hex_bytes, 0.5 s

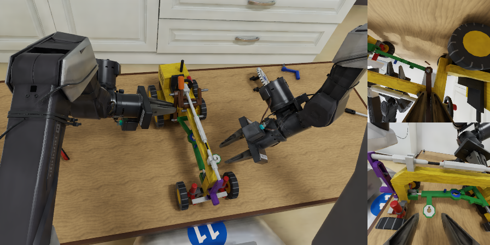R 178 612 352, -70 70 -10, -27 -13 95, 38. L 35 581 452, 95 23 21, -26 24 93, 8. Camera 992, 10 81 57, 99 -12 0

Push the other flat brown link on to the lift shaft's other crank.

7BA8246F57FB7B18E5B0C800800800800800800FFF
